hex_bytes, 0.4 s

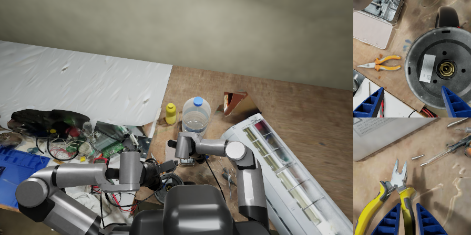R 167 1088 359, 53 84 12, 0 14 -99, 19. L -84 883 192, 27 95 17, 40 5 -92, 69. Camera 1150, -1 87 49, 100 1 0

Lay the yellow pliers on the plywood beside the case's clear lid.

66486A63192B687501FFF7547B07BD7E28A182D504
